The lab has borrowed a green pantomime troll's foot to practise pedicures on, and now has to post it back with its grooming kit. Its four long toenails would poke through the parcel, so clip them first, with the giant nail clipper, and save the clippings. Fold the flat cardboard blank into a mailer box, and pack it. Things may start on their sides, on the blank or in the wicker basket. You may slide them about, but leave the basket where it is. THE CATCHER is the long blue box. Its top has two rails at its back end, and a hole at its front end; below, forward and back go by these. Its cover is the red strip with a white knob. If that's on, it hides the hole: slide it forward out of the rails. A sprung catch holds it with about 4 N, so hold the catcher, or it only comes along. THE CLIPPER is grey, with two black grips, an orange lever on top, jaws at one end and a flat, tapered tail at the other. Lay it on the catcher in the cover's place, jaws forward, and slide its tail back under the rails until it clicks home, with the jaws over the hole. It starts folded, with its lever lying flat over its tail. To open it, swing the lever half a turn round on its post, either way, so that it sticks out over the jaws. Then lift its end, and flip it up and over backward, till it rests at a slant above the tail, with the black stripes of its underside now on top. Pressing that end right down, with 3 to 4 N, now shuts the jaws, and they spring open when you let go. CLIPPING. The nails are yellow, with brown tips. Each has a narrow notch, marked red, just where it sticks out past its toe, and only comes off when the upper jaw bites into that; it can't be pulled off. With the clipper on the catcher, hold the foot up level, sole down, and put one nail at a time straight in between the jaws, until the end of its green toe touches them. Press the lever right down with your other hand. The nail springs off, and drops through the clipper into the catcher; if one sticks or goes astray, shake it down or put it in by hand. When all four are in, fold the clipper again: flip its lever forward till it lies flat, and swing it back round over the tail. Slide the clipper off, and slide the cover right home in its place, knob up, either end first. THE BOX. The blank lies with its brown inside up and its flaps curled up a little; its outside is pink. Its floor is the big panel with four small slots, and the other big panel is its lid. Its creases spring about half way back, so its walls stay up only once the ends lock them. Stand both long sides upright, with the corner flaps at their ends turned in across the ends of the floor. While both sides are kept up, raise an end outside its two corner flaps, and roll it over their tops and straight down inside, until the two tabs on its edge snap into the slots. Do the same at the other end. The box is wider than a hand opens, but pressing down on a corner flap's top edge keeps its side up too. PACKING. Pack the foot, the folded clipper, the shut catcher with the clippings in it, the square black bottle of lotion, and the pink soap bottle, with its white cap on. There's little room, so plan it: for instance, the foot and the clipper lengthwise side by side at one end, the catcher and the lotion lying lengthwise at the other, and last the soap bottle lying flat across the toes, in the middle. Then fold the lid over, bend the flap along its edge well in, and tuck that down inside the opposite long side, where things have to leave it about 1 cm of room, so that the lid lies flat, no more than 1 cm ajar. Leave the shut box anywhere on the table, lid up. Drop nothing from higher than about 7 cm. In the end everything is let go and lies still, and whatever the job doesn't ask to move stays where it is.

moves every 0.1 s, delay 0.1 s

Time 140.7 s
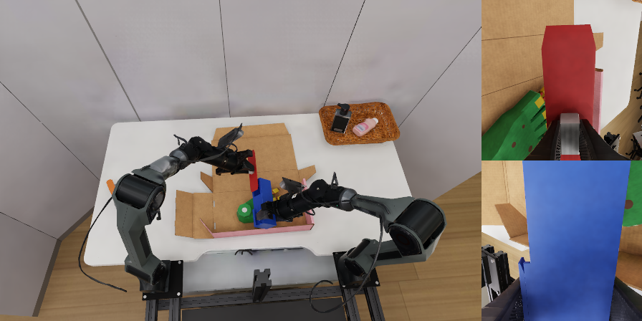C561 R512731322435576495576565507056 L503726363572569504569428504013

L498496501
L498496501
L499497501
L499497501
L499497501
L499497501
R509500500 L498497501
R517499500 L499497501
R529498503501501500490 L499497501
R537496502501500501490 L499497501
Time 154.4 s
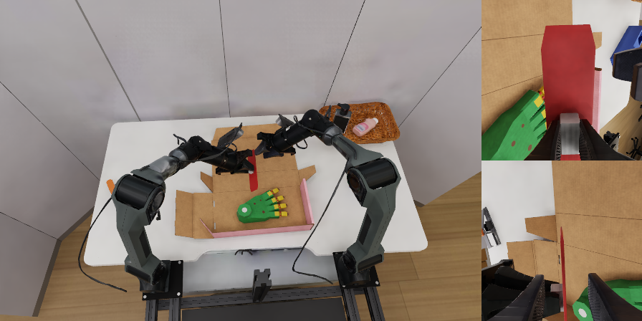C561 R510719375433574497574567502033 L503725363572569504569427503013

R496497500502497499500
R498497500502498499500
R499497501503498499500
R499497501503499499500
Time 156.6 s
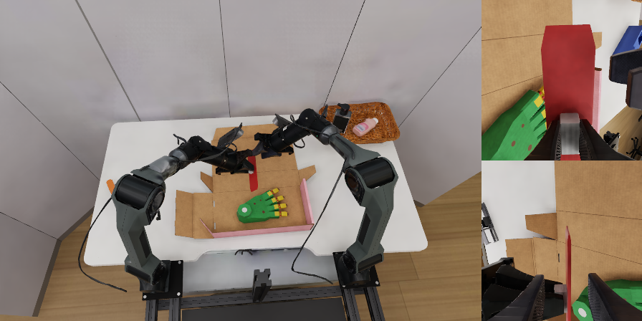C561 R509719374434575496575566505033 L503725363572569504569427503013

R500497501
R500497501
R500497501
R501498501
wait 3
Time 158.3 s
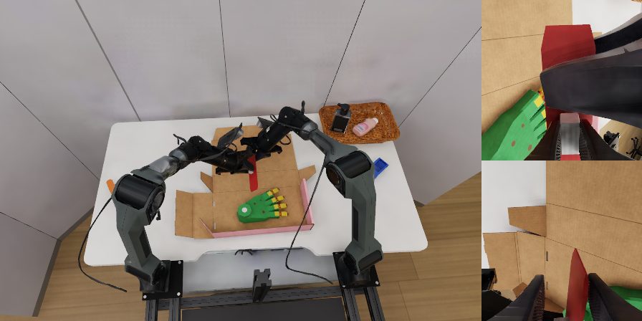C561 R500727375444581484581558512033 L503725363572569504569427503013

R495512494494499497500
R495511494495499497500
R495511494495500498500
R495511494495500498500
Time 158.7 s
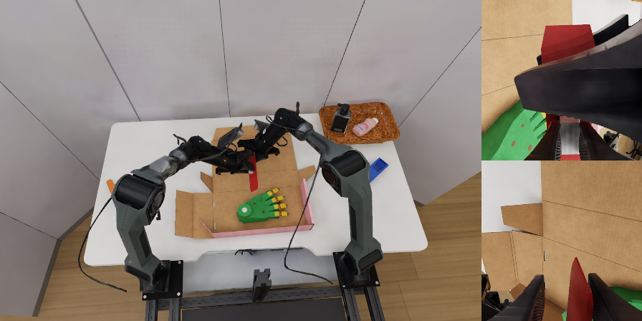C561 R499730374446582481582556511033 L503725363572569504569427503013

R497509495495500498500
R498506496496500498500
R499504496497500499500
R500504496497500499467
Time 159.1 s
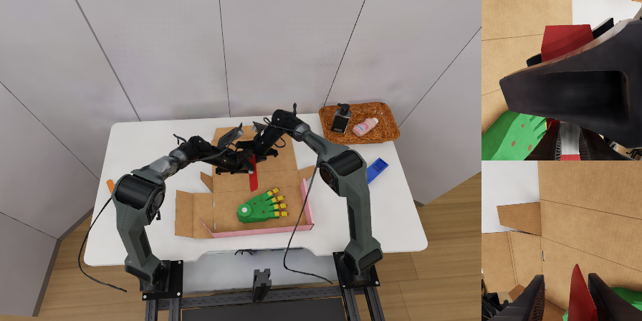C561 R498732373447582480583555510033 L503725363572569504569427503013

R500504496497500499467
R500504496497499499483
R498503494497498500500
R499504494497498499500
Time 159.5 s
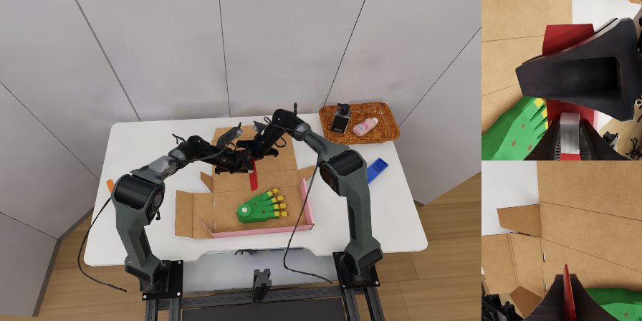C561 R498732374447582480583556508002 L502724364573569505568427504014

R499504494497498499500
R499504494497498499500
R499504494497498499499
R499504494497498499499
R499504494497498499499
R499504494
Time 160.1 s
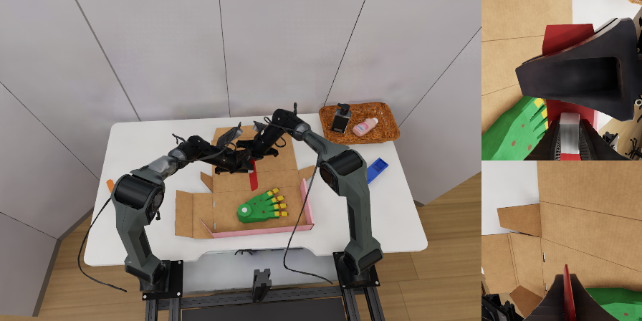C561 R498732374447582480583556509002 L502724364573569505568427504014

R499503494
R499503495
R499503495
R499503495
R499503494
R499503494
R499503495
R499503495
R499503495
R499503495
R499503495
R499502495
R499502495
R499501495
R499502495
R499502495
R499502495
R499501496
R499501496
R499501496
R499501496
R499501496499499500517
R499501496499499500517
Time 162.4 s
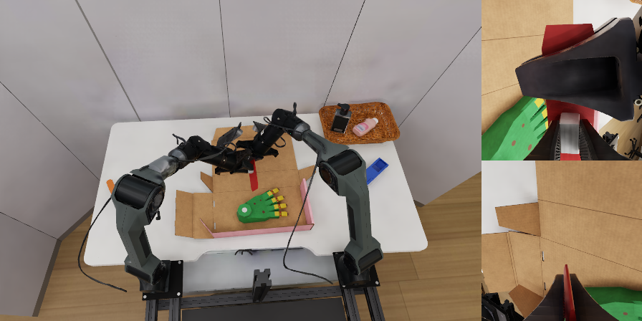C561 R498732374448582478583555509005 L502725364573569504569427503014

R499501498500500500510
R502499504 L497499504496496499490
R502498505 L497498504496495499490
R502498505 L497498503497496499490
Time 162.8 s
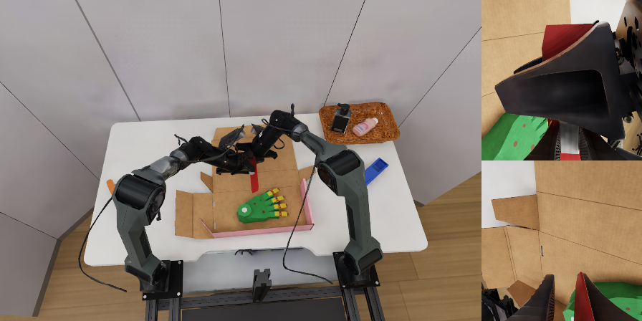C561 R497733372449582476584554508017 L503725363572569504569428499014

R502498505 L498499503497496499490
R502498505 L497499504497496499490
R503496506504503503500 L497499504497496499490
R505494507506505504500 L497499504497496499490
R506492509508506506500 L497498504497496499490
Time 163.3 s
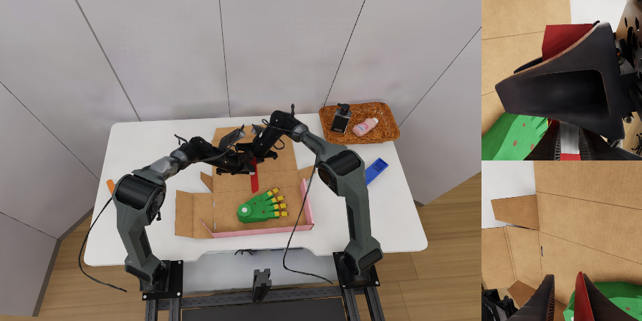C561 R497733371448582477584554507017 L504725362572569503569428499014

R507489511510507507500 L497498505497496499490
R507487513510507508500 L497499505498496500490
R507485515511508508500 L497499504498497500490
R507483518511510509500 L498499504498497500490
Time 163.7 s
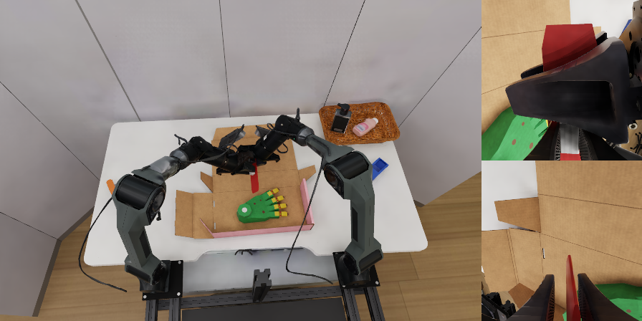C561 R499733370444581483581558507017 L504725362572569503569428500014

R507483519511510508500 L498499504498497500490
R506485518509509506500 L497500504498497500490
R505488517507507504500 L497500503499497500490
R505489516505506503482 L497501503
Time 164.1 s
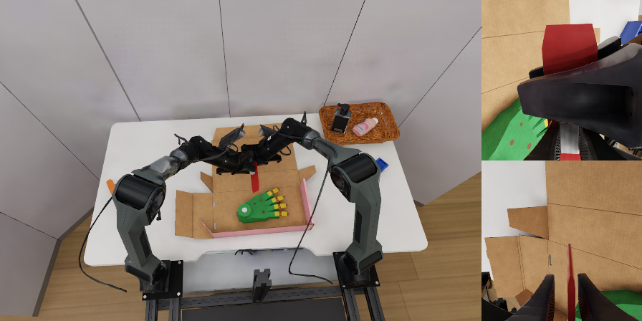C561 R500731371439578490578562507017 L504725363573569503569427501014

R505490516505505503482 L497501503
R505490515505505503500 L497500502
R504490515504505503500 L497501502
R504490515504505503500 L497501501
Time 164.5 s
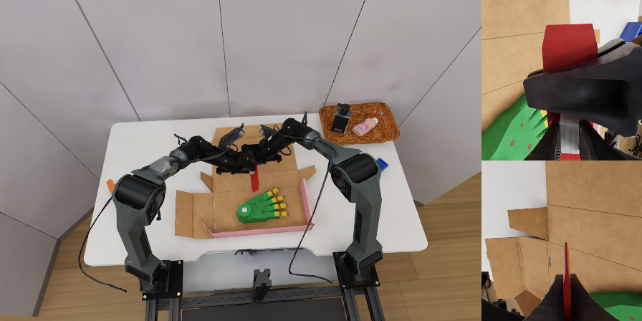C561 R500731371439578491578562507002 L504724363573569503569427501014

R504489515504506503500 L498501501
R504489515504506503499 L498501501
R505490515504506503499 L497501501
R504490515504505503499 L497501502
R504490515504505503499 L497501501
R505490515504506503499 L498501501
R504490515504506503499 L497501501
R504490515504506503499 L497501501
R505490515504506503499 L497501501
R505490515504506503499 L497501501
R504490515504506503499 L497501501
R504489515504506502499 L498501501
R505489515504506502499 L498501501
R505489515504506502499
R504489515504506502499 L498501501
R504489515504506503499
R505489515504506503499
R505490515504506502499
R505490515504506502499
R505489515504506502499
R505489515504506502499
R505489515504506502499
R505489515504506502499
R505489515504506502499
R504490513504505502499
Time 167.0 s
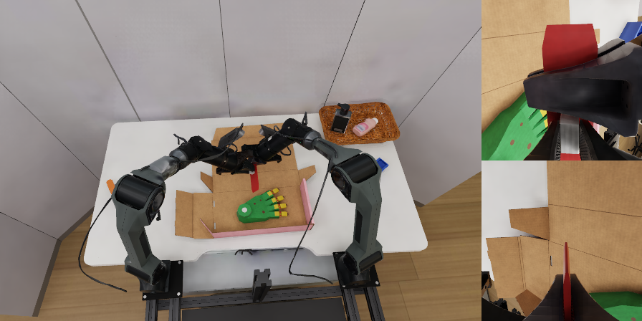C561 R500731371438578491578563507002 L503724363573568503568427501014

R503492512503504502499
R503493511503504502499 L499502500
R503494511503504502499 L499503500
R503494511502504502499 L499503500
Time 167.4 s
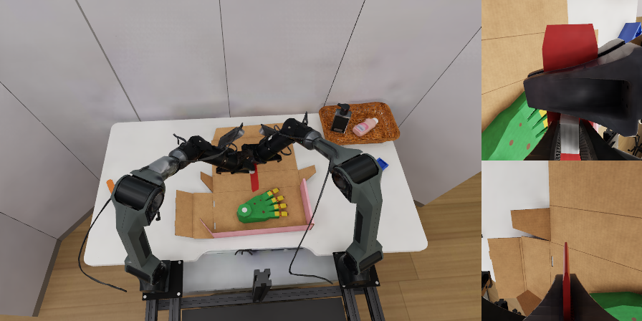C561 R500730371438578492577563508002 L503724363573568504568427501014

R503494511502504502499 L500503500498500500514
R503494511502504502499 L500503500498499500511
R503494510502503501499 L500503500499500501507
R503496507 L502502497501503501500
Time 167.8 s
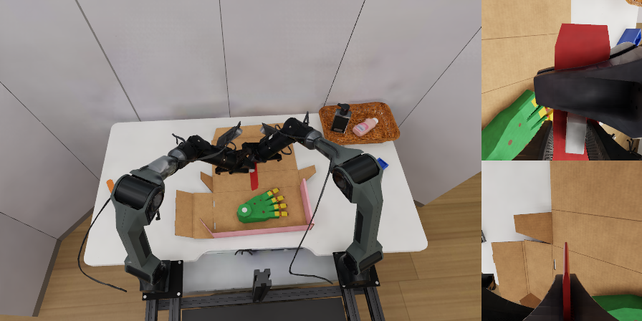C561 R500729373437577494577564506002 L503724364573568505568427506025

R503496506 L502502496503504501500
R503496506 L502502496503505501500
R503496507 L502502496503505501500
R503496507 L502502496503505501500
R503496507 L496496496503505501500
R503496507 L489490495503505501500
R503497507 L480483495503505501500
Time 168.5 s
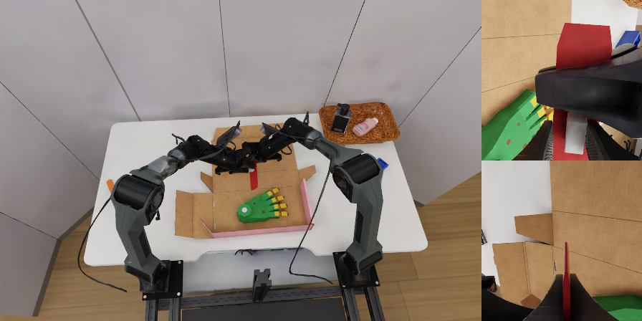C561 R499729373436577494577564505002 L502723364574568505567426508025

R503498505 L474478494504506502500
R509493503 L477483486505511504500
R512488501 L487486478506517505500
R524490505502500495499 L497494471508523507500
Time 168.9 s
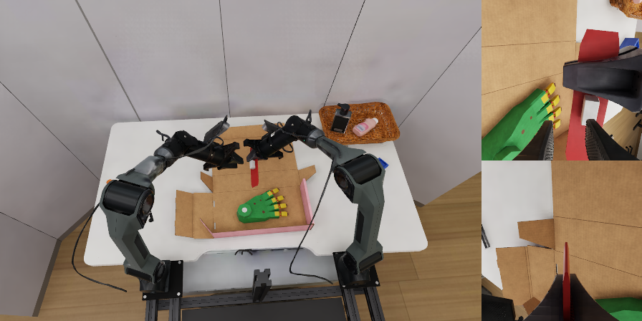C561 R501727375436577497577564505002 L493718365572569507569428508024

R534496509502500489499 L502500469510526509500
R528501507501499490499 L505500476510522507500
R529508510501499487499 L507500476510522506500
R531514512501500485499 L508501476510523506500
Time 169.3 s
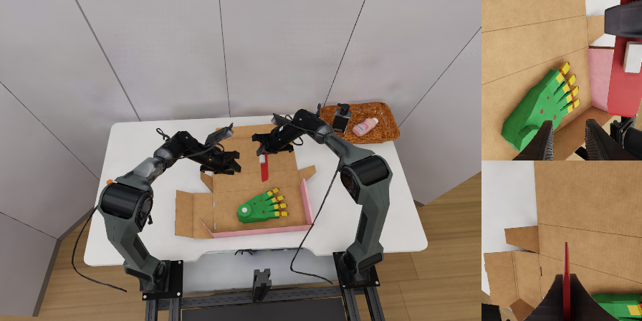C561 R511724379443582501582557507002 L491720359566575499575434493024

R529515512501500485499 L508501477509522505500
R532520513501500483499 L508501476509523506500
R534522514501500482499 L508502475510524506500
R531521512501500484499 L507501477510522506500
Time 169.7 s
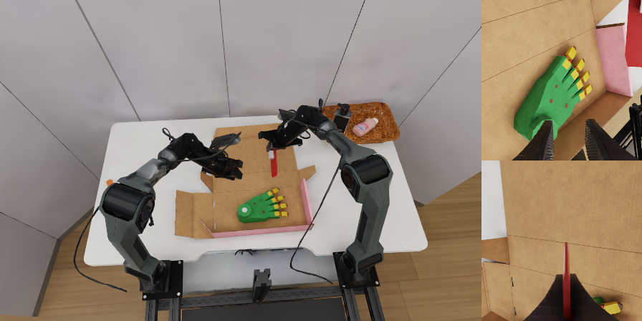C561 R520726384456590505590543508002 L492722354560580493577440478024

R533521513501501483499 L507501477510523506500
R535522515501501482499 L506503476510524507500
R531520514500501484499 L506503477509522506500
R534521514500501483499 L506503476509523506500
